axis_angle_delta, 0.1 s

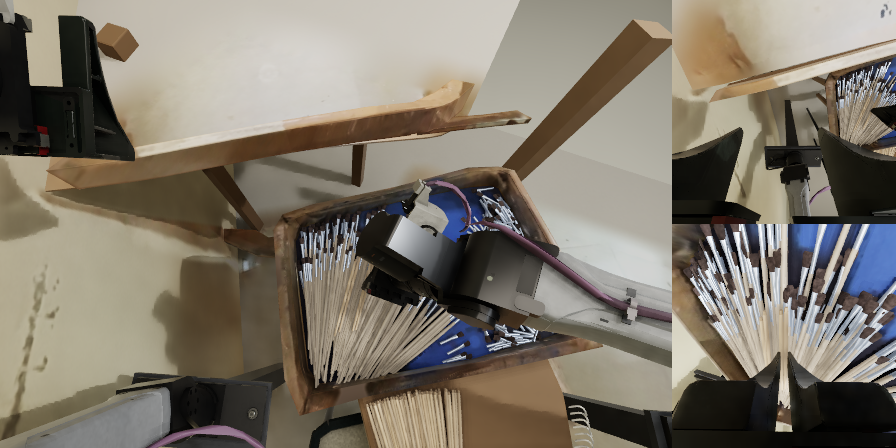R 203 142 46, 28 34 -90, -21 -89 -40, 8. L 274 444 319, 48 -1 -88, -1 -100 0, 87. Camera 111 176 577, 34 5 -94, 6 -100 -3

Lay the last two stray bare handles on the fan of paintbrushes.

right position: 0.0 0.3 0.7; rotation: 0.85 -0.33 0.42 1.0; gripper: 0.0
left position: 0.0 0.0 0.0; rotation: 0.15 -0.88 -0.45 0.1
